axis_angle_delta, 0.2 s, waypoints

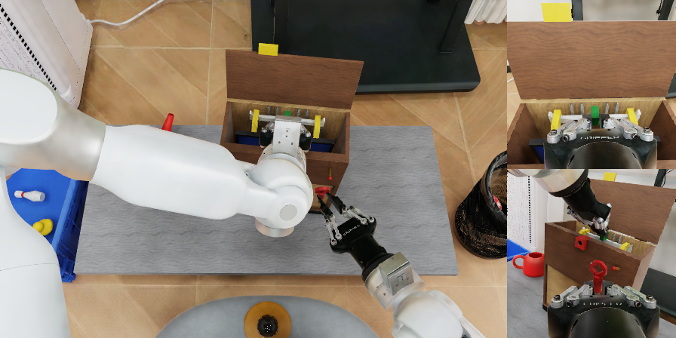R 410 -107 423, 85 42 -32, 48 -86 16, 14. L 561 -41 458, 79 -10 -60, -12 -99 1, 12. Camera 84 27 1233, 43 0 -90, 0 -100 0

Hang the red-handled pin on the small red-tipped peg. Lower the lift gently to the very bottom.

right position: 0.2 -0.7 -0.1; rotation: 0.62 0.59 -0.52 5.8; gripper: 0.0
left position: 0.0 -0.1 -0.5; rotation: -0.03 -0.70 -0.71 0.1; gripper: 0.0
